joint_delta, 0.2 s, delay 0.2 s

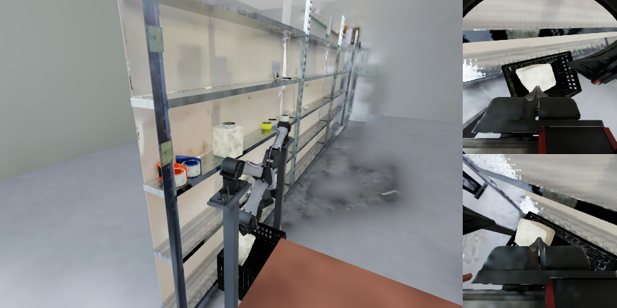R joints 93 210 105 66 47 48, 88 -2 -403, 70 57 -43, 49 -82 -28, 0. L joints -98 206 73 80 -47 -69, 66 139 -385, 67 -50 -55, -37 -86 34, 0. Camera -417 1185 522, 43 -83 -35, -89 -46 0

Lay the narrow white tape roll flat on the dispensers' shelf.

R500500476529506493500 L484513472518483478500
